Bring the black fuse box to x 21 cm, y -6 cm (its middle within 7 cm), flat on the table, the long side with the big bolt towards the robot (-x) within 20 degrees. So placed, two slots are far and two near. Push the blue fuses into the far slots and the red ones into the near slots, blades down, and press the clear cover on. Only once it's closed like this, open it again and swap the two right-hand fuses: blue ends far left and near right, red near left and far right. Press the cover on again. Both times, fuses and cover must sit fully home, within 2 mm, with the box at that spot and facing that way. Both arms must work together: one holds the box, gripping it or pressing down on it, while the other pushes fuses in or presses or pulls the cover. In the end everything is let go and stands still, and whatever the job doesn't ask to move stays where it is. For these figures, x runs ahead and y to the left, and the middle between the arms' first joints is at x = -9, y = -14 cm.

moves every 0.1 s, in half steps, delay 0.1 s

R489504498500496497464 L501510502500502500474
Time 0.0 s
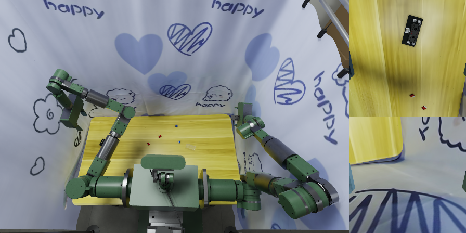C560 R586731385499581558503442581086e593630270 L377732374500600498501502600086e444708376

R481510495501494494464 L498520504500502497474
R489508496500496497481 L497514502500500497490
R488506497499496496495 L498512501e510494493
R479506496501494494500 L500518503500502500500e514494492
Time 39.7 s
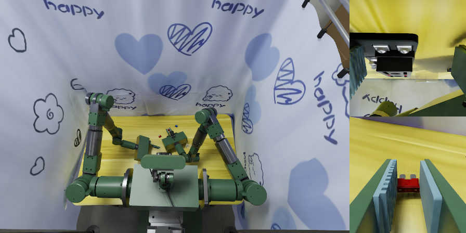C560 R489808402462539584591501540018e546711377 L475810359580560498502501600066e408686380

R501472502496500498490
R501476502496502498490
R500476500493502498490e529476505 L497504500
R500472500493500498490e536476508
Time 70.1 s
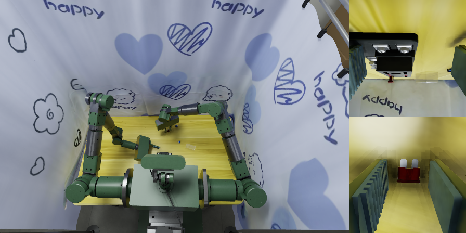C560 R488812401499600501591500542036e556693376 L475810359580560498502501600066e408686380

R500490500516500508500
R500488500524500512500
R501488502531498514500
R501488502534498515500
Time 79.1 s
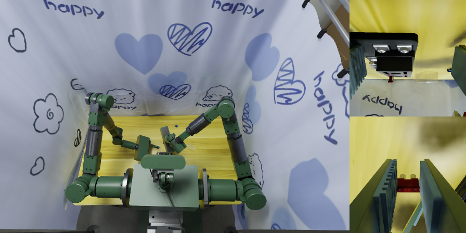C560 R484797373485594529530532410018e557673366 L475810359580560498502501600066e408686380

R497500470480502493490e485484484
R498498481487502493490
R497498480485500494490
R498498474482500493490
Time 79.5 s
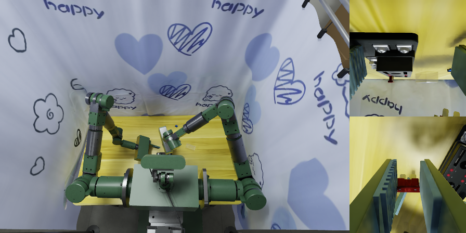C560 R484796367490598514532517407018e556672364 L475810359580560498502501600066e408686380

R498498471481502492490
R499500478485500494490
R497500480486500495490
R497500477484502495490
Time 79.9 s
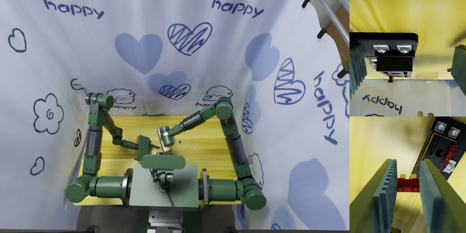C560 R483796362494600502532504405018e554672364 L475810359580560498502501600066e408686380

R497500477485502494490
R499500478488500494490e488504497
R499500488492500496490
R500500490492500496490
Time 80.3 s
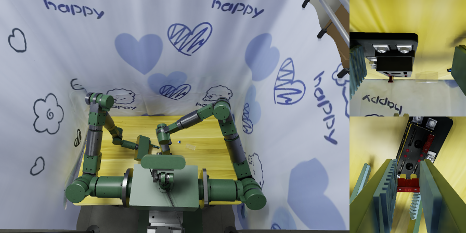C560 R482796358497600493532495405018e552674364 L475810359580560498502501600066e408686380

R499500486490500497490e488498494
R500500490493500498490e485490487
R500500497500454503490
R502500499500408510490
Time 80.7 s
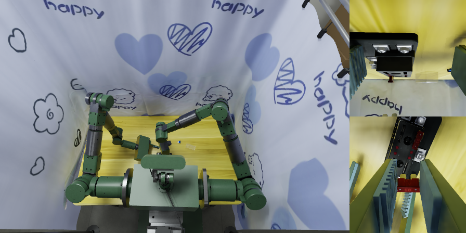C560 R482796356500599488548490413018e551674364 L475810359580560498502501600066e408686380

R502500499498400511490
R500502500501402512490e495494494
R500502500501402512490e494492492
R502500499500400510490
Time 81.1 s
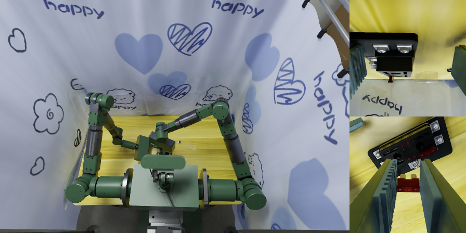C560 R482796355499599488593496465018e552676365 L475810359580560498502501600066e408686380

R497504500501446504490
R496510501501494502490
R497510500e482488483
R497510500e478488481
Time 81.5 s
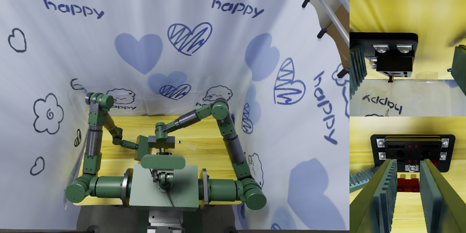C560 R482797355499599488600501497018e551676365 L475810359580560498502501600066e408686380

R498508501
R498508501
R497508500
R497506500
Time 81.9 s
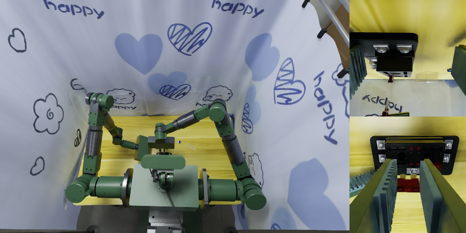C560 R481799355499599489600500497018e548675363 L475810359580560498502501600066e408686380

R499506498
R499506498e487494490
R498504501e486494488
R498504501
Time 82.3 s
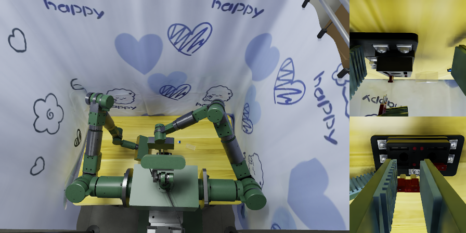C560 R481800355499599488600500497018e547675363 L475810359580560498502501600066e408686380

R499506498
hold
R500502500
R498504501
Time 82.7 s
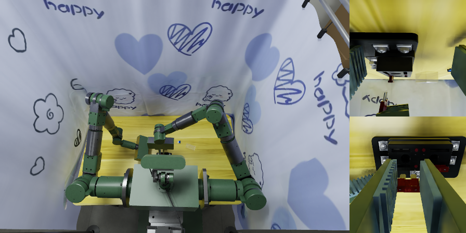C560 R480800355499599489600501497018e546675362 L475810359580560498502501600066e408686380

R498506501
R500506500
R499504498
R499504498
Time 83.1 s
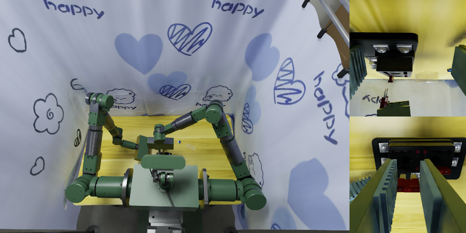C560 R480801355499599489600500497018e545676362 L475810359580560498502501600066e408686380

R499504498
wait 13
R498502501
R498504501
R497504500
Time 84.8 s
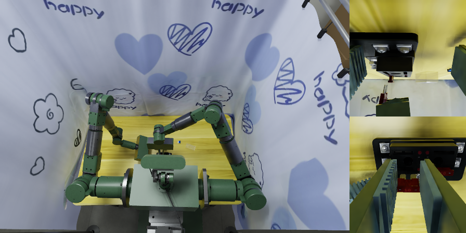C560 R480802355499599489600500497018e544676362 L475810359580560498502501600066e408686380

R496504501
hold
R498504501
R497504500
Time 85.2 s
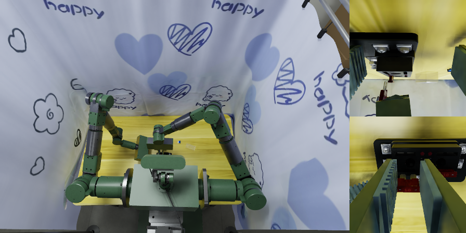C560 R479803356499599489600500497018e544677362 L475810359580560498502501600066e408686380

R497504500
R497504500
R497504500
hold
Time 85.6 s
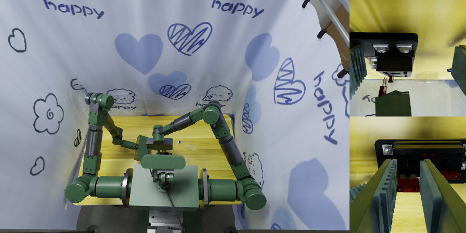C560 R479804355499599489600500497018e543677362 L475810359580560498502501600066e408686380

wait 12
R500502500
R502504499
R502504499
R501506502
R500506500
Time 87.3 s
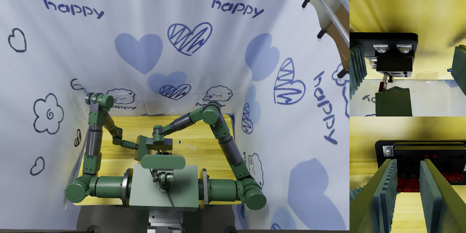C560 R478804356499599489600500497018e543678362 L475810359580560498502501600066e408686380

R500506500
R500506500
R500504500
R498504501e504512509
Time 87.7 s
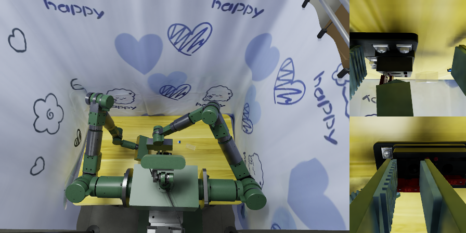C560 R479806355499599489600500497018e543679363 L475810359580560498502501600066e408686380

Re506512511
R500504500
R500504500
R502506499
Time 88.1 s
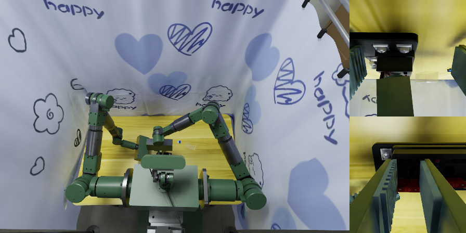C560 R478807355500599489600500497018e543680364 L475810359580560498502501600066e408686380

R500504500
R498504501
R500504500
R500504500
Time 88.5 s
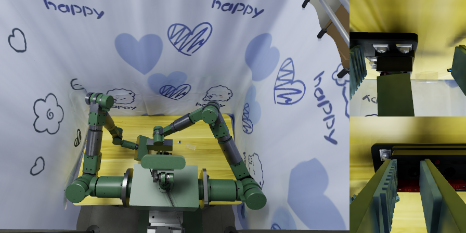C560 R479807355500599489600500498018e543680364 L475810359580560498502501600066e408686380

hold
hold
hold
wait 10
R500500500500498500514
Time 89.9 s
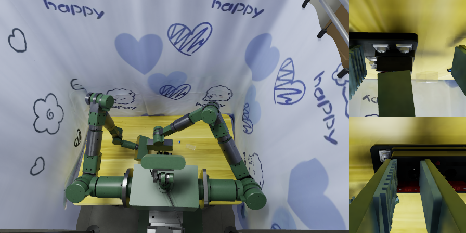C560 R479808356500599489600500497018e543681364 L475810359580560498502501600066e408686380

R500500500500498500510
hold
hold
hold
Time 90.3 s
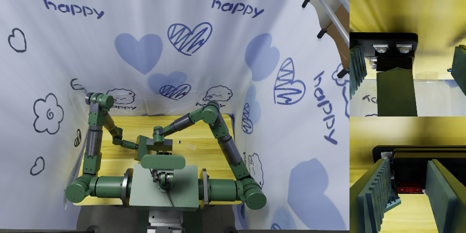C560 R478808356499599489600501497028e543681364 L475810359580560498502501600066e408686380

hold
R500494500
R500490500 L499500498
R500488500
R502488499
R502488499
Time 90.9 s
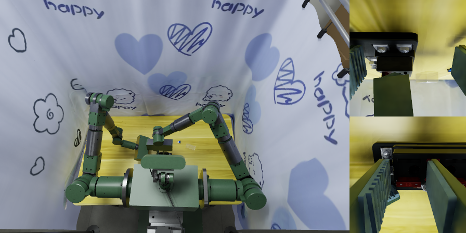C560 R478806355500599489600500498028e543680364 L475810359580560498502500600066e408685380

R502490499
R501490502
R501492502
R500492500
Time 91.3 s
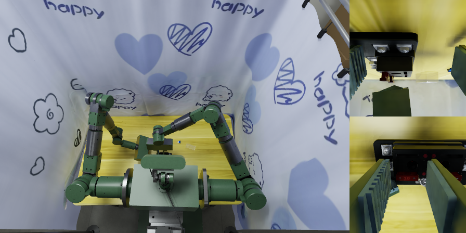C560 R479804355500599489600500498028e544679364 L475810359580560498502500600066e408685380

R500492500
R501494502
R503496500500500500522
R502496499500500500522
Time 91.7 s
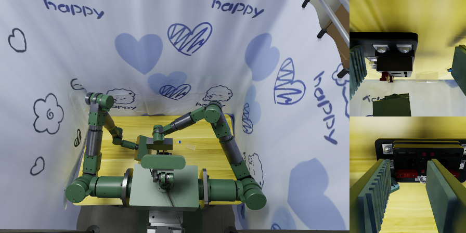C560 R479803355500599489600500498035e545678364 L475810359580560498502500600066e408685380

R500494500500500500507
R501496502
R500496500
R502494499
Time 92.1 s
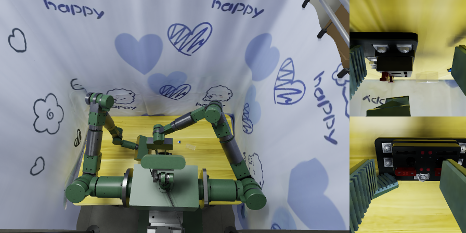C560 R479802355500599489600500498050e545678363 L475810359580560498502500600066e408685380

R503494500
R501496502
R500496500e496492491
R500496500e494490489
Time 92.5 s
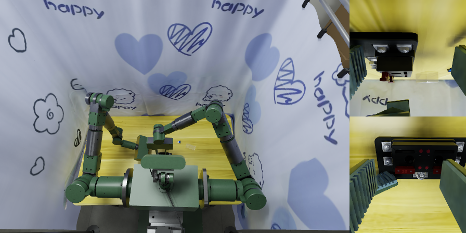C560 R479800355499599488600500498050e546677363 L475810359580560498502500600066e408685380

R500496500
hold
hold
hold
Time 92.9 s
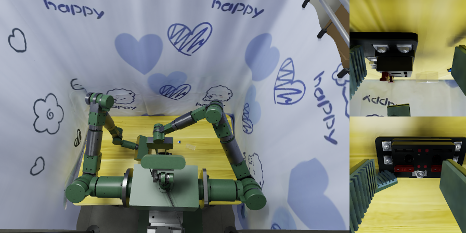C560 R479800356500599489600500498050e546676363 L475810359580560498502500600066e408685380

hold
R505500534503510500500e510506510
R524506620513532497500e533520530
R560516703522554496500e556536548
R601528735527564492500e570546555
R620532710526560491500e565548549
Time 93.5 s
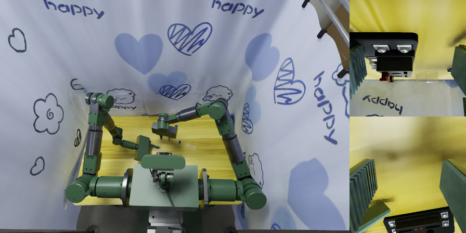C560 R492803394502600504593500462050e554681369 L475810359580560498502500600066e408685380

R594524632515540493500e544532532
R539512548505514496500e517514512
R506504505
R500500500
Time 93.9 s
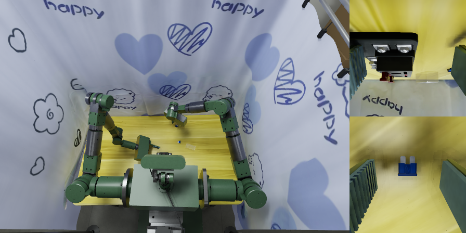C560 R504806411506599510585500447050e562686375 L475810359580560498502500600066e408685380

hold
hold
R500508500500502500480
R501516502500502500480
R500524500500500500494
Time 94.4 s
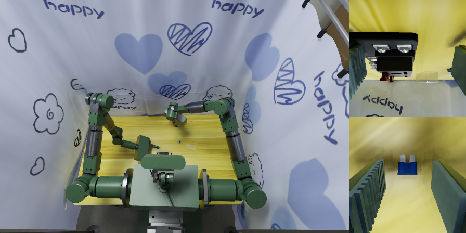C560 R504808411507599510584500446032e561687375 L475810359580560498502500600066e408685380

R498528501
R498516501e508522511
R500510500e511518512
R500512500
